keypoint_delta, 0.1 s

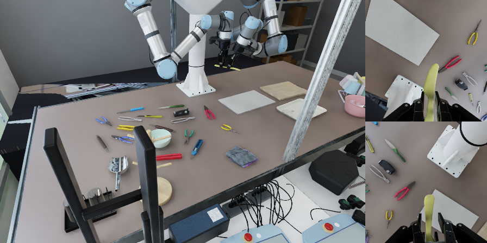R 272 475 1393, 1 100 0, 47 0 88, 42. L 317 480 1368, -29 94 16, -48 0 -87, 27. Camera 789, 0 56 83, 100 0 0

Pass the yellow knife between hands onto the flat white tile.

R500492500500500500500500500 L500500500513500523487500477
